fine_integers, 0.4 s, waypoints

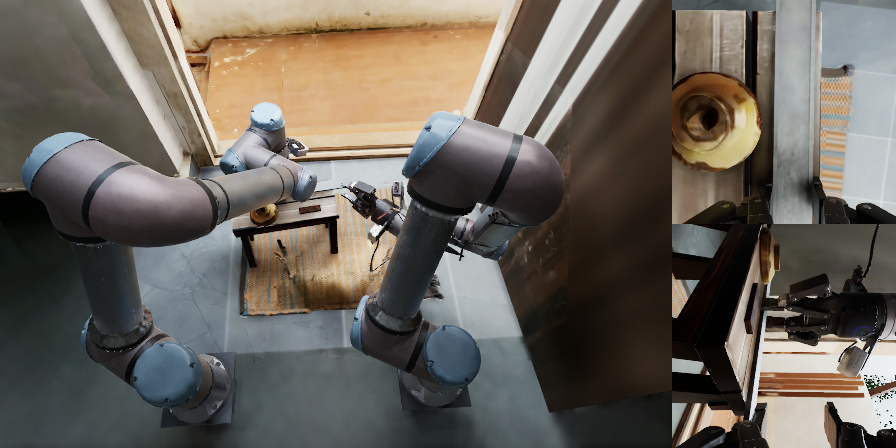R 510 -107 74, 66 75 0, -1 0 100, 49. L 539 83 36, -1 0 -100, 99 11 -1, 34. Camera -153 -41 1055, 49 -3 -87, -6 -100 0
50988,-10740,7362,6735,17978,18034,4871,53949,8278,3645,-20891,-23380,40,3365

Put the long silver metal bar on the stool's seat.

51014,-10755,7371,6719,17985,18043,4827,54046,8365,3858,-20874,-23436,33,4957
